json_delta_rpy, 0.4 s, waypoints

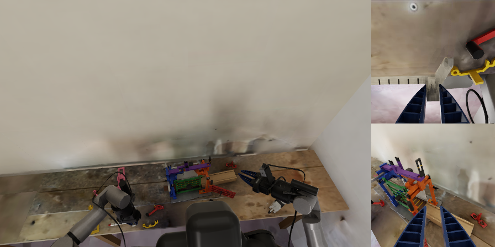R 347 -258 283, 66 67 -33, 66 -73 -16, 21. L 222 332 54, -21 -10 -97, 3 -99 10, 18. Camera -65 41 1203, 65 -4 -76, -9 -100 -3

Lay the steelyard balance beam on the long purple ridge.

{"right": {"position": {"x": 57.9, "y": 116.3, "z": 50.3}, "rotation": {"roll": 7.8, "pitch": 12.3, "yaw": -0.6}}, "left": {"position": {"x": 46.0, "y": -61.2, "z": 93.7}, "rotation": {"roll": -11.7, "pitch": -18.6, "yaw": -15.4}, "grip": 0.00}}
